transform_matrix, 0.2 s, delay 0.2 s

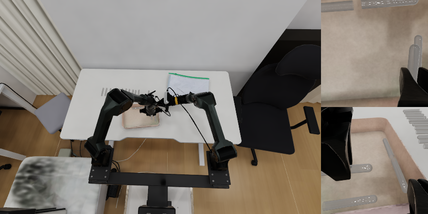R 392 35 54, -2 94 -35, 100 1 -1, 4. L 305 69 60, 10 2 -100, 8 -100 -1, 12. Camera -187 -24 1106, 47 3 -88, 4 -100 -1
right matrix: 0.009 1.000 -0.016 0.392 0.351 0.012 0.936 0.035 0.936 -0.014 -0.351 0.054; gripper: 0.004
left matrix: 0.992 0.080 0.097 0.305 0.079 -0.997 0.019 0.069 0.098 -0.011 -0.995 0.060; gripper: 0.012

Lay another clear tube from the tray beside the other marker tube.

right matrix: 0.014 1.000 -0.016 0.390 0.376 0.009 0.926 0.033 0.926 -0.019 -0.376 0.046; gripper: 0.003
left matrix: 0.994 0.058 0.088 0.371 0.056 -0.998 0.022 0.103 0.089 -0.017 -0.996 0.071; gripper: 0.000
